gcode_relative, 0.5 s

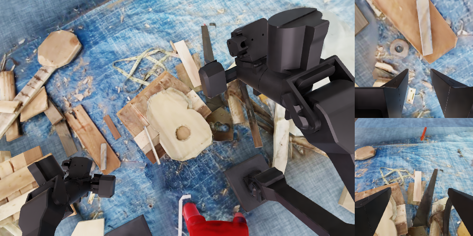R 349 -231 326, 76 2 -66, 0 -100 -2, 86. L 255 249 52, 12 -6 -99, -51 -86 -1, 34. Camera 203 -36 719, 16 -9 -98, -45 -90 0

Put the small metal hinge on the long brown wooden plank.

T2 G91 G1 X-45.7 Y39.8 Z-7.2 A2.2 B5.8 C-9.1 S33.5
